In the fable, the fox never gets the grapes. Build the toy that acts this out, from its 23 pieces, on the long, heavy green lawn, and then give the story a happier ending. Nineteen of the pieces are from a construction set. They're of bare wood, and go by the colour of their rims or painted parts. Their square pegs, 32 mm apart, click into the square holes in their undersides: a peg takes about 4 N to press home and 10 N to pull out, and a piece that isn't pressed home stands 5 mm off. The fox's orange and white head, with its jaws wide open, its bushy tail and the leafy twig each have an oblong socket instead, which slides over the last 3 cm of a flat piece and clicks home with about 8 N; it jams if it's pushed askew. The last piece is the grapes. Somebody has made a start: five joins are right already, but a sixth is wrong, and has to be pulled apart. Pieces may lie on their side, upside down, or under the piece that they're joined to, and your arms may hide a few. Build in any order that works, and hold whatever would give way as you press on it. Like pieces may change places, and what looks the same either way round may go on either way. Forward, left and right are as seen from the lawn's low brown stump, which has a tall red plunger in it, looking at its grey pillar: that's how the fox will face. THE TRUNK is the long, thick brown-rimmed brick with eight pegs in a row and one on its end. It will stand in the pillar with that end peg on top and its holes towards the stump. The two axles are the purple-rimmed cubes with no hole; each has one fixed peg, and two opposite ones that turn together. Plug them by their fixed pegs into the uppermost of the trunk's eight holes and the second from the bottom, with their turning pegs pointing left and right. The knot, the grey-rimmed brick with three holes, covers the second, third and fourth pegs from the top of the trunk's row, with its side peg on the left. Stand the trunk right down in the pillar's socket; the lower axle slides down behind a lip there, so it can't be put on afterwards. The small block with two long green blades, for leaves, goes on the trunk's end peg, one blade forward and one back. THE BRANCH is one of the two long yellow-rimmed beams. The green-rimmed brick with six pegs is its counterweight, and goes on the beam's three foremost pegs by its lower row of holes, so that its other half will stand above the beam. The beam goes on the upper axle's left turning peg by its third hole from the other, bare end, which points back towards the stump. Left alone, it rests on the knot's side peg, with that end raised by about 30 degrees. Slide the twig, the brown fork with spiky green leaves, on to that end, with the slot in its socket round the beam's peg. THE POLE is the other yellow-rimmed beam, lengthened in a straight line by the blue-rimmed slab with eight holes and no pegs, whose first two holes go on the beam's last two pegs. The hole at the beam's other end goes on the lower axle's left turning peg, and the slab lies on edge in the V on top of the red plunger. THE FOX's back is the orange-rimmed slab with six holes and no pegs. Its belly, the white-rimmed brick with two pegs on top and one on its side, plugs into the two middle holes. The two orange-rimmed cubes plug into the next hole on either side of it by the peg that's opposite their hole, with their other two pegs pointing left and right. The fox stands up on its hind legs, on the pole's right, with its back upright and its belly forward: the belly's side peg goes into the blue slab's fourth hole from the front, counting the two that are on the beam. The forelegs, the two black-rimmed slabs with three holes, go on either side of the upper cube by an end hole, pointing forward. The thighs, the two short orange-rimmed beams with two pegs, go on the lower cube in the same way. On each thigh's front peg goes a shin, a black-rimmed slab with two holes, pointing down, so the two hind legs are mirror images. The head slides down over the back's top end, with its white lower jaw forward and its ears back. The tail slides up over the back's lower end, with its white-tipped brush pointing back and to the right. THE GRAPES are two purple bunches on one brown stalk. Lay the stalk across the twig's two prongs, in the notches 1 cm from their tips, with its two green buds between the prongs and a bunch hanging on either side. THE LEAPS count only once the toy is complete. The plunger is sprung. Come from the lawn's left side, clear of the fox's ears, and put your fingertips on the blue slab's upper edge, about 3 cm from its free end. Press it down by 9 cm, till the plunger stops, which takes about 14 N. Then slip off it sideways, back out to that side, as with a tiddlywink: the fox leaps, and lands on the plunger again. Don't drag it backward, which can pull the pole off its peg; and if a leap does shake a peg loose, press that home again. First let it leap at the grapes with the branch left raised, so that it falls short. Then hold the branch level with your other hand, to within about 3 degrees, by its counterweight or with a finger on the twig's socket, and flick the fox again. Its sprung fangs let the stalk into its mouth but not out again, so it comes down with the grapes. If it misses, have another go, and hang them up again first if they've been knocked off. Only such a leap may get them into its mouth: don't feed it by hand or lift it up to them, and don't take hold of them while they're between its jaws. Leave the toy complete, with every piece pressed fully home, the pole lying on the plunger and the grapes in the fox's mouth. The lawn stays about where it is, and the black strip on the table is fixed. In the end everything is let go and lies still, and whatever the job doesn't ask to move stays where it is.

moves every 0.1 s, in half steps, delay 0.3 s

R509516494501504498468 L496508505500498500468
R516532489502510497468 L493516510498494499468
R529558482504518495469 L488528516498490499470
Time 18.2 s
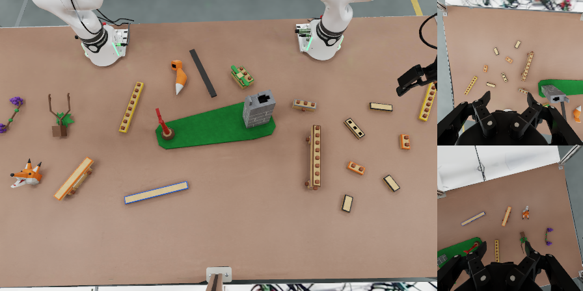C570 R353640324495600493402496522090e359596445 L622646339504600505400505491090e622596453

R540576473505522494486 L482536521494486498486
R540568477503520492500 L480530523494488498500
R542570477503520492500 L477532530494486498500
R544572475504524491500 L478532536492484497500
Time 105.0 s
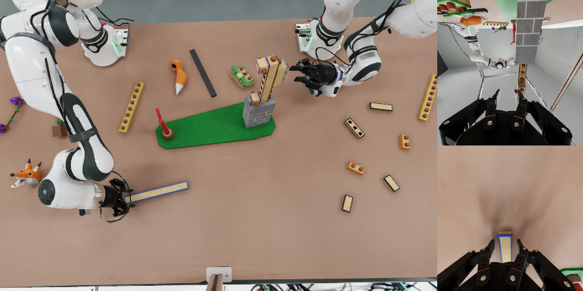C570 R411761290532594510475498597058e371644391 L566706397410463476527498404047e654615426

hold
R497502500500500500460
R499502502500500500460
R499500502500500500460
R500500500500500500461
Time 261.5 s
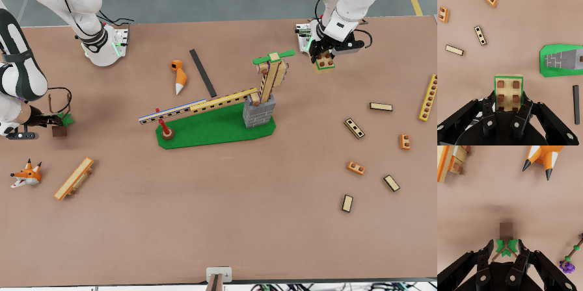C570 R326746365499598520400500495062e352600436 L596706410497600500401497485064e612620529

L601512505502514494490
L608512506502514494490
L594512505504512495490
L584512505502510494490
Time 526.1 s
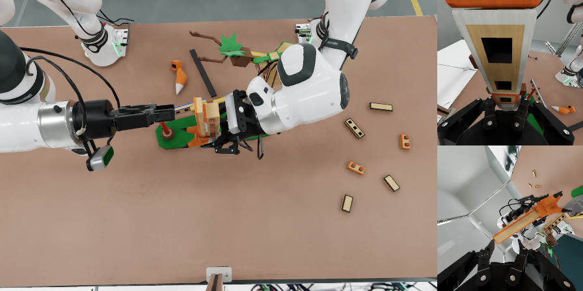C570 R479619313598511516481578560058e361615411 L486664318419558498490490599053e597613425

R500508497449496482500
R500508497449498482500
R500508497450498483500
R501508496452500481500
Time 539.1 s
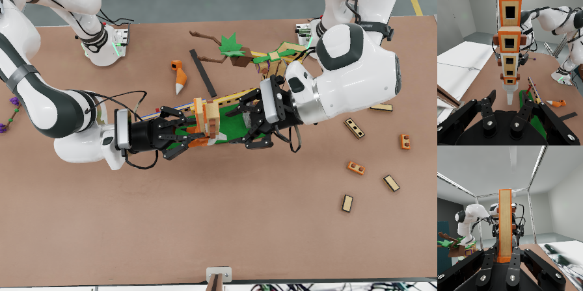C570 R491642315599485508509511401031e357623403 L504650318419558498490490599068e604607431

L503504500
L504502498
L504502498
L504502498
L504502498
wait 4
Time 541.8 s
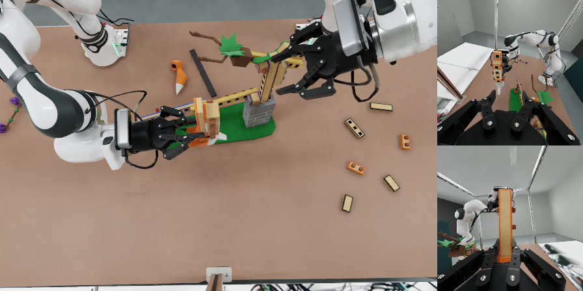C570 R491642315599485508509511401031e357623403 L525613333419559500489484598068e615598446

L433414567492480487500
L433436560494482488500
L437454555493484490500
L452472531495488494500
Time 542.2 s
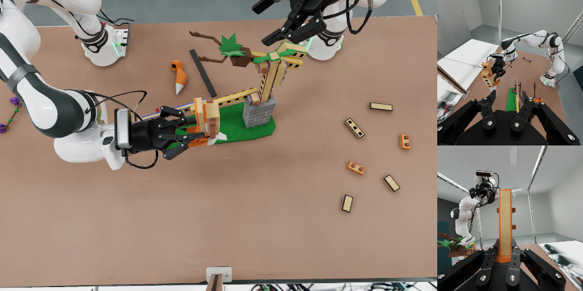C570 R491642315599485508509511401031e357623403 L516597348426567491478489597068e615596455

L454494531494488495500
L454516535495488494500
L448534546494486491500
L456532542496490495500
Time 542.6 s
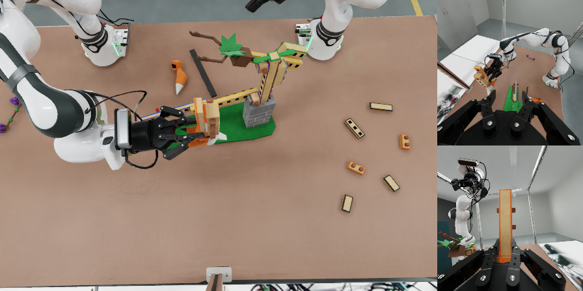C570 R491642315599485508509511401031e357623403 L509591359433573484470493595068e615595460

L460538547495490496500
L464542548495488494500
L462550554493486492500
L465540547495490494500
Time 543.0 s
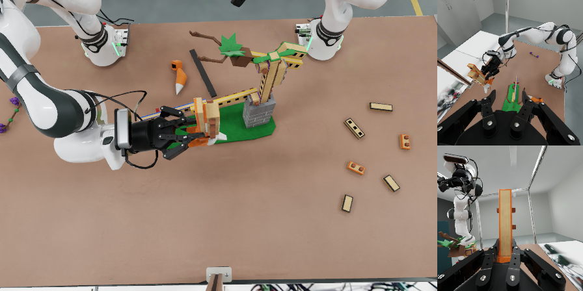C570 R491642315599485508509511401031e357623403 L502595365439576480464496593068e614595463

L463540550495490494500
L464542548495488494500
L458548553495488494500
L463538543495490496500
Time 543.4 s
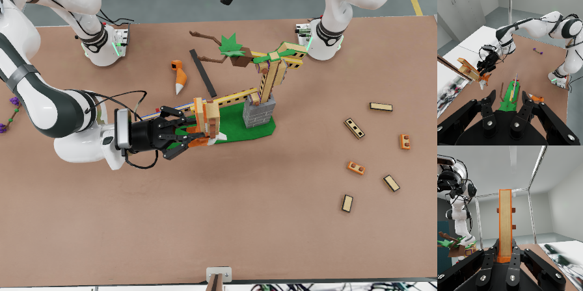C570 R491642315599485508509511401031e357623403 L497602374445580475458500591068e615595468

L462538544495490496500
L461540546496490495500
L457544551495488494500
L462536544495492496500
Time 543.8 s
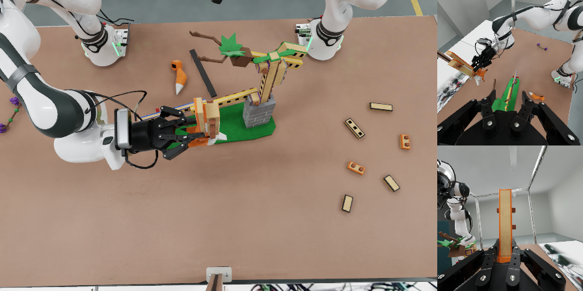C570 R491642315599485508509511401031e357623403 L492610382452583471453504588068e615594472

L463530540497494498500
L467524531497494498500
L471520526497494500500
L470518523497496500500
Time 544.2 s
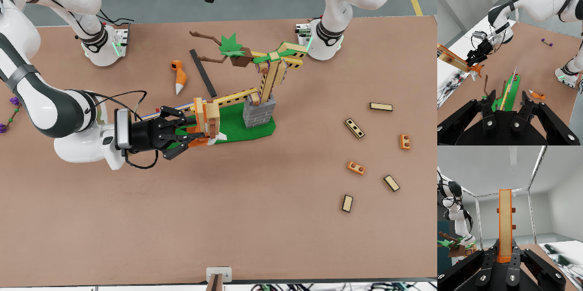C570 R491642315599485508509511401031e357623403 L487617390458585467449508585068e614595474

L472516517500496500500
L473514512
L474512511500498500500
L474512511
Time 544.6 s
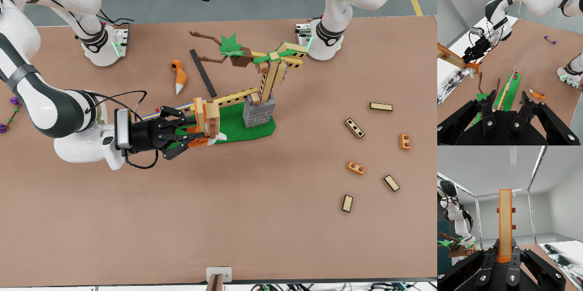C570 R491642315599485508509511401031e357623403 L485620394462585464446511583068e614595475

L473512510
L474512511502500501500
L475510506
L478506503
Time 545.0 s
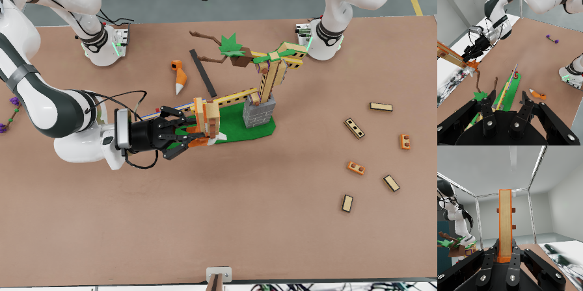C570 R491642315599485508509511401031e357623403 L484622397464585462445513582068e613595475

L479502502
L481500498
L481500498
L481500498
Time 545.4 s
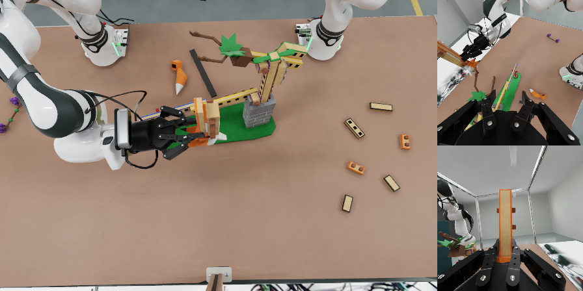C570 R491642315599485508509511401031e357623403 L483623398465585462444514582068e613595475

L481500498
L481500498
L481500498
L484496495
L486494495
L489490494
L491490496
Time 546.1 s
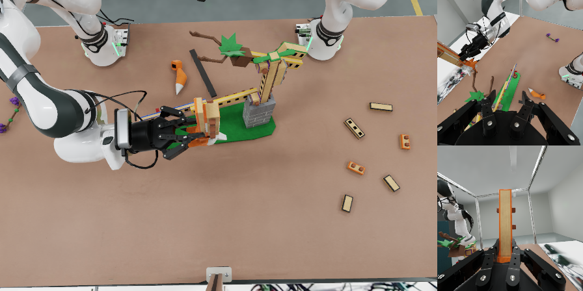C570 R491642315599485508509511401031e357623403 L482625398465586462444513582068e613595474

L491488496
L492490494
L492490494
L494490495
L494490495
L492490497
L492490497
L492490497
L479508514498496499500
L467526535499492494500
L454542555500490490500
L459538552502492491500
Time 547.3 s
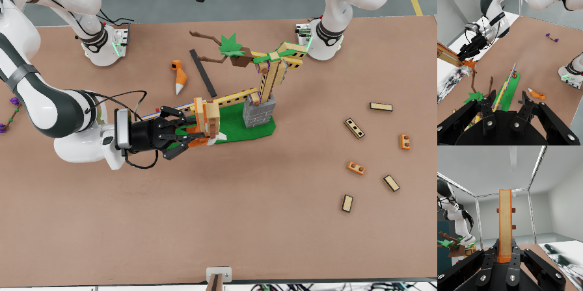C570 R491642315599485508509511401031e357623403 L482625398465586462444513582068e612595473

L462540551501492488500
L466542549501490488500
L464548555501488486500
L468538546501492488500
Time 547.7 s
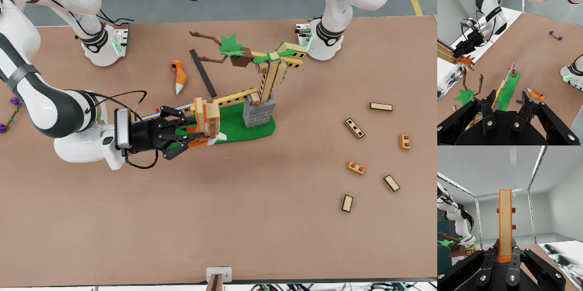C570 R491642315599485508509511401031e357623403 L476631405470586459441517579068e609595471

L468546543503492490500
L470554540503492490500
L471566543502490487500
L475552536503494490500
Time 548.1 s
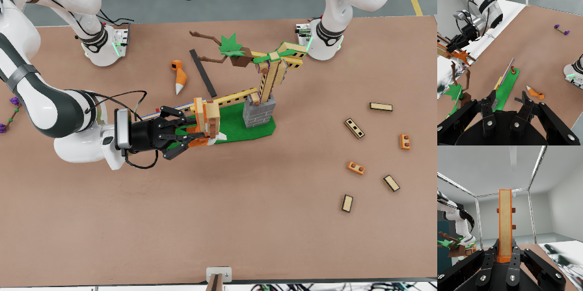C570 R491642315599485508509511401031e357623403 L471638413477587456438521575068e604596468

L477558535503494490500
L479562532502494491500
L481572533502492491500
L486560529503494492500
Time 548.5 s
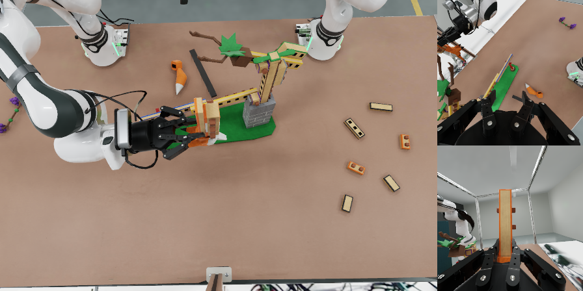C570 R491642315599485508509511401031e357623403 L467647419483588455436525572068e598598463

L487564528502496491500
L490568527502494491500
L488576529500494490500
L492562527500494490500
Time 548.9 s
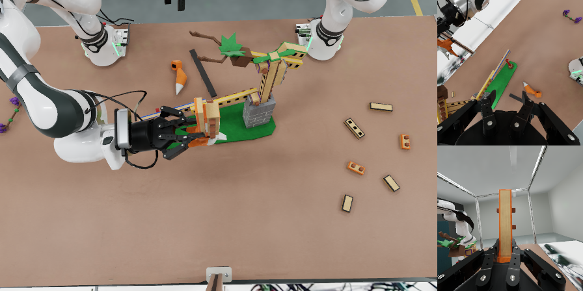C570 R491642315599485508509511401031e357623403 L464656423486588455434526570068e593600460

L491566526500494490500
L491570526500494490500
L488576526500494490500
L491560518500494493500
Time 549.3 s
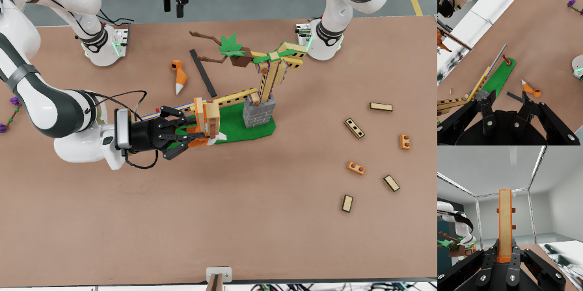C570 R491642315599485508509511401031e357623403 L461669428491588454433529569068e587603457

L488562519500494493500
L488564519500494493500
L486572522500494490500
L490558517500494490500
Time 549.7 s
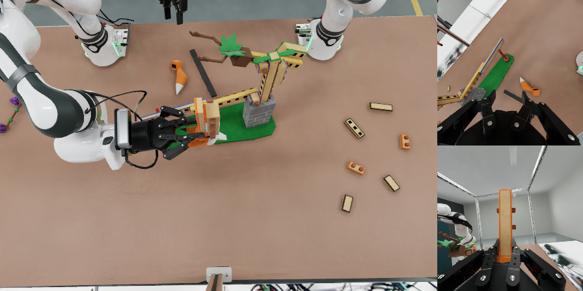C570 R491642315599485508509511401031e357623403 L458680432495588453432531567068e582607455

L488562519500494490500
L486564519500494493500
L484572521500492493500
L488556516500494493500
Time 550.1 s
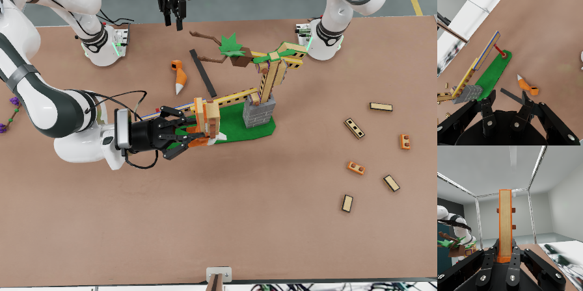C570 R491642315599485508509511401031e357623403 L456692436498588453432533565068e576611454

L488560516499494492500
L487562518500494490500
L484570521500492490500
L488556516500494493500
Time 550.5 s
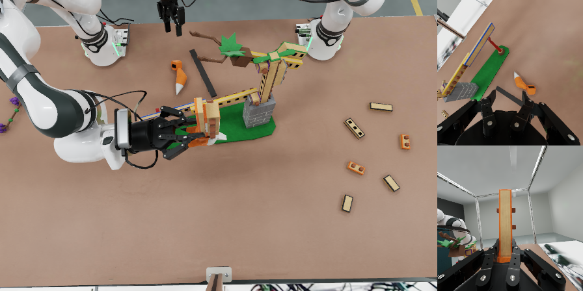C570 R491642315599485508509511401031e357623403 L454703440501588453431535563068e569616454

L485560516500494493500
L485564516499494492500
L484570518499492492500
L486556515499494492500
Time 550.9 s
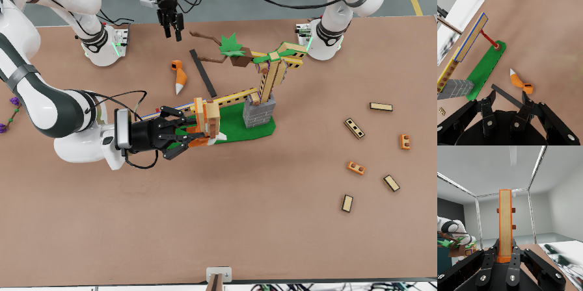C570 R491642315599485508509511401031e357623403 L452714444505588452430537561068e562623455

L485560516500492493500
L485562516502492491500
L484568515500492490500
L487552510500494493500
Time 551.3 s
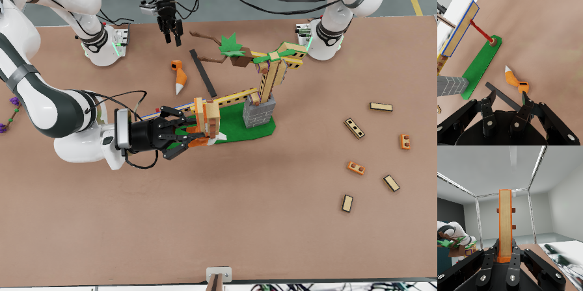C570 R491642315599485508509511401031e357623403 L450726447508587452430540559068e556630457

L487550508500494493500e468560506
L490544503499494494500e473554502
L493538500502494494500
L495534504504494495500
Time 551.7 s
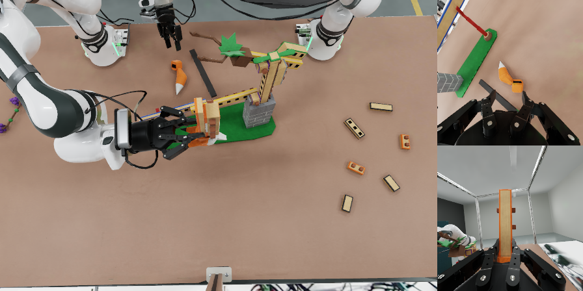C570 R491642315599485508509511401031e357623403 L448737450512587452430542558068e551638459

L496522502504496495500
L498514499
L501508496
L503506492
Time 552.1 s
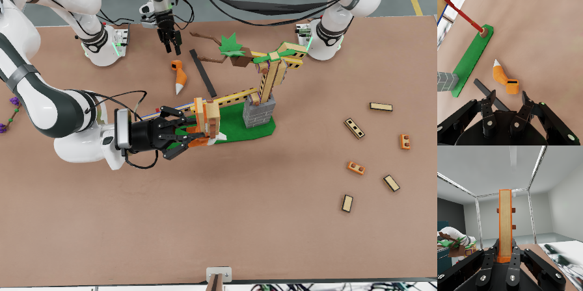C570 R491642315599485508509511401031e357623403 L447744451514586451429543556068e548645460

L504506491
L504506491
L504508488
L503506490
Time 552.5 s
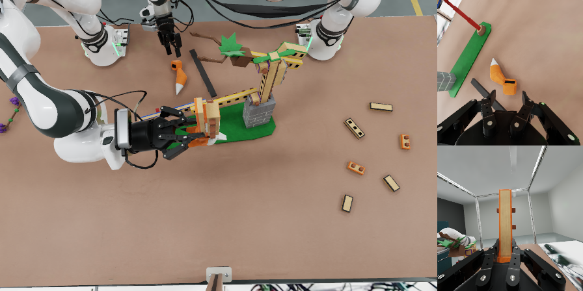C570 R491642315599485508509511401031e357623403 L446748451515586451430544556068e546647460

L501502488
L499498492
L499494492
L499492492
